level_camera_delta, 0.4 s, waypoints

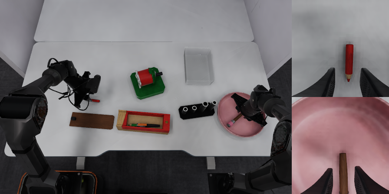R 418 825 292, 16 98 13, 61 0 -79, 26. L -252 832 375, 18 98 -3, -15 0 -99, 30. Camera 876, 0 91 41, 100 0 0

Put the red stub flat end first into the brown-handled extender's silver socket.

R500534499499500501501 L502535499501501501499
